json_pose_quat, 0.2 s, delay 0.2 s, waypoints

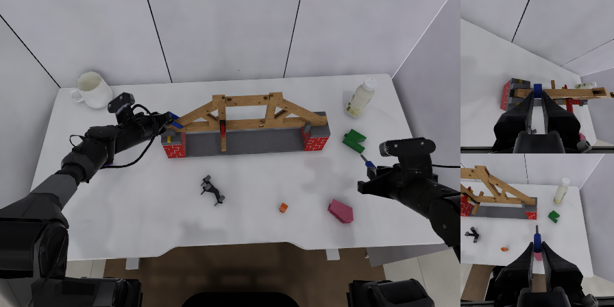R 236 -271 258, 62 10 -78, 14 -99 -1, 14. L 414 210 180, 67 -42 -61, 4 -80 60, 14. Camera -5 23 834, 44 2 -90, 1 -100 -2
{"right": {"position": [0.236, -0.271, 0.258], "rotation": [0.030, -0.940, -0.063, -0.333], "gripper": 0.014}, "left": {"position": [0.414, 0.210, 0.180], "rotation": [0.285, 0.888, 0.132, 0.335], "gripper": 0.014}}

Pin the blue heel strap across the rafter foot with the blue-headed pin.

{"right": {"position": [0.236, -0.272, 0.258], "rotation": [0.028, -0.941, -0.062, -0.332], "gripper": 0.000}, "left": {"position": [0.414, 0.207, 0.173], "rotation": [0.277, 0.891, 0.130, 0.336], "gripper": 0.000}}
